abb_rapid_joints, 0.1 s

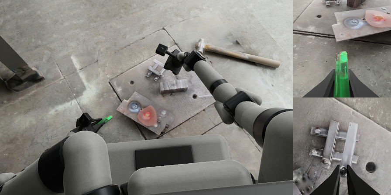R joints -24 6 -25 -54 -19 25 -43, 557 -78 61, 27 41 -87, 86 -52 2, 10. L joints 4 62 -43 -75 32 -41 -30, 315 239 52, 51 -74 -43, -81 -58 3, 18. Camera 28 69 985, 38 -4 -92, -10 -100 0
T_ROB_R: MoveAbsJ [-23.7,6.1,-25.5,-54.2,-18.8,24.9,-43.4], vmax, fine, tool0;
T_ROB_R: g_MoveTo 9.8;
T_ROB_L: MoveAbsJ [3.7,61.6,-43.0,-75.4,31.9,-40.9,-30.2], vmax, fine, tool0;
T_ROB_L: g_MoveTo 18.4;

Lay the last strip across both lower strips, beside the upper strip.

T_ROB_R: MoveAbsJ [-24.7,-0.3,-19.4,-43.7,-26.3,18.3,-44.5], vmax, fine, tool0;
T_ROB_R: g_MoveTo 0.0;
T_ROB_L: g_MoveTo 5.3;
